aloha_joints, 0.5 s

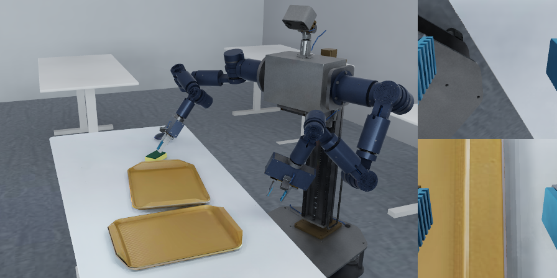R joints 166 -22 -20 136 24 -76 -62, 479 -484 104, 57 -17 -80, -49 -85 -17, 48. L joints -114 -91 126 -117 -34 113 -95, 462 192 110, 6 -42 -91, 61 -71 37, 48. Torso joints 542. Base. Head 0 52. Camera 1646 1114 870, -64 -69 -34, -73 68 0
[-1.989, -1.583, 2.207, -2.039, -0.596, 1.976, -1.654, 0.52, 2.894, -0.392, -0.341, 2.375, 0.413, -1.326, -1.086, 0.53, 0.542, 0.000, 0.000, 0.000, 0.000, 0.908]

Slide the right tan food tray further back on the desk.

[-1.989, -1.583, 2.206, -2.039, -0.596, 1.977, -1.654, 0.51, 2.894, -0.392, -0.340, 2.375, 0.413, -1.326, -1.086, 0.51, 0.541, 0.009, -0.002, 0.009, 0.000, 0.906]
